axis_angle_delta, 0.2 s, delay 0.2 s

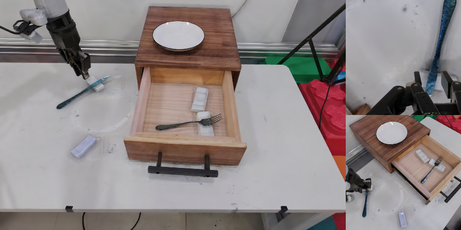R 550 313 99, -1 -10 -99, 18 98 -10, 34. Camera 113 -214 622, 59 25 -77, 41 -91 1

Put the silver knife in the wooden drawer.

position: -1.0 1.3 -2.0; rotation: 0.45 -0.11 -0.89 7.1; gripper: 3.5
